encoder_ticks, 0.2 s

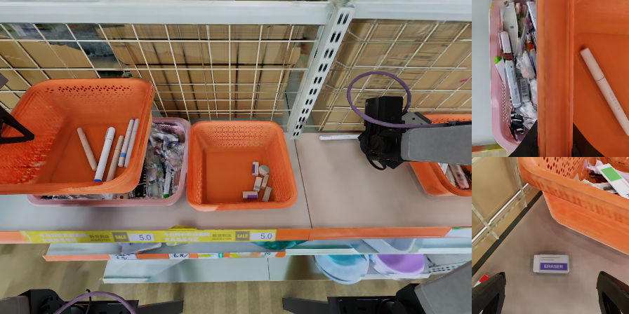R joints -2 106 51 1 43 42, 398 -437 69, 42 -70 -58, -86 -51 0, 67. L joints 27 88 85 -73 20 20, 307 402 221, 36 -21 -91, 3 -97 23, 13. Camera 53 4 553, 53 -2 -85, -1 -100 1
2030,3251,2632,2060,2538,2531,67,2351,3051,3020,1216,2277,2281,13

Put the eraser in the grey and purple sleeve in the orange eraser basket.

2033,3267,2627,2100,2571,2529,68,2351,3051,3020,1216,2277,2281,0
